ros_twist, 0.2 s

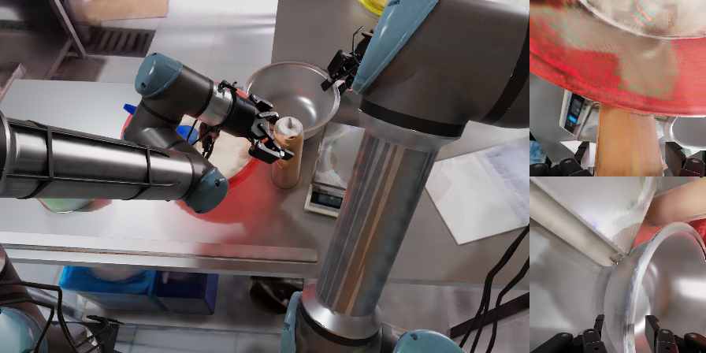R 656 -214 89, -18 62 -76, -22 73 65, 46. L 439 -101 150, 11 -74 -67, 99 14 1, 79. Camera -46 -83 781, 53 3 -85, 5 -100 -1

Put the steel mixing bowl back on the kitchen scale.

right_twist: {linear: {x: 0.000, y: 0.000, z: 0.000}, angular: {x: 0.00, y: 0.00, z: 0.00}}
right_gripper: {position: 0.046}
left_twist: {linear: {x: -0.015, y: 0.102, z: 0.092}, angular: {x: 0.01, y: 0.02, z: 0.00}}
left_gripper: {position: 0.080}
